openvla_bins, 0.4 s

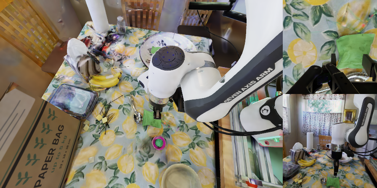R 67 70 594, 2 44 90, -10 89 -44, 50. Camera 638, 1 -45 -89

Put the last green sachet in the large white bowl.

127 139 131 131 127 126 255
